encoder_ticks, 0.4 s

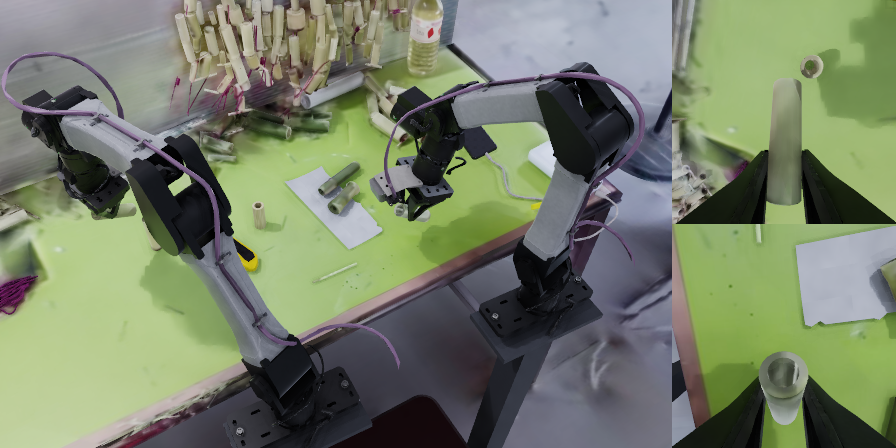R joints 16 87 52 -47 -14 -74, 250 -116 75, 5 27 -96, 100 0 5, 24. L joints 23 123 116 -74 6 87, 423 388 153, 18 -4 -98, -89 -43 -15, 23. Camera -454 382 1014, 59 -29 -75, -44 -90 0
2231,3041,2638,1509,1888,1209,24,2305,3449,3370,1202,2118,3035,23

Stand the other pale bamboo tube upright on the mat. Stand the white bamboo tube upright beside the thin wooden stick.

2378,3111,2568,2001,1604,1589,13,2196,3326,3086,1240,1676,2961,13
